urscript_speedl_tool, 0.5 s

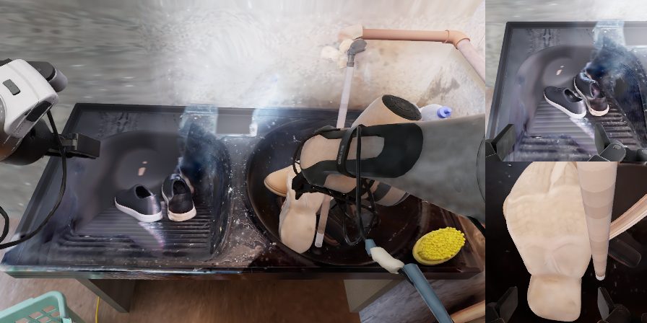R 193 685 400, -20 98 6, 96 21 -16, 89. L -297 435 347, 1 87 49, 100 0 -2, 89. Camera 707, 2 79 61, 100 -2 0

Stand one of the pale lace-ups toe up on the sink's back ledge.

speedl(in_tool([-0.003, -0.007, 0.017, 0.05, 0.03, 0.00]), a=5) # right
rq_move(0) # right
speedl(in_tool([0.000, 0.000, 0.000, 0.00, 0.00, 0.00]), a=5) # left
rq_move(2) # left
